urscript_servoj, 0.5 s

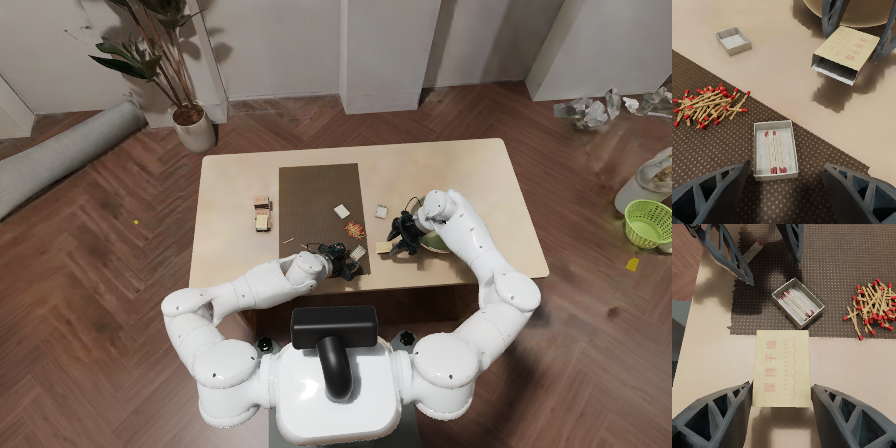R joints -32 -41 22 -71 15 9 72, 458 -185 70, -3 51 -86, 100 6 0, 37. L joints 42 -54 -6 -99 -63 27 16, 434 -57 45, 47 -58 -67, -78 -63 0, 47. Camera -118 -1 1262, 49 -1 -87, -3 -100 -1
servoj([-0.5554, -0.7148, 0.3795, -1.2409, 0.2679, 0.1508, 1.2627]) # right
rq_move(146) # right
servoj([0.7371, -0.9422, -0.1023, -1.7308, -1.1037, 0.4677, 0.2770]) # left
rq_move(114) # left

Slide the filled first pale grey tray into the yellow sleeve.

servoj([-0.5203, -0.7067, 0.3237, -1.2413, 0.3021, 0.1439, 1.2421]) # right
rq_move(151) # right
servoj([0.7934, -0.9238, -0.1244, -1.7738, -1.1367, 0.4556, 0.3952]) # left
rq_move(115) # left
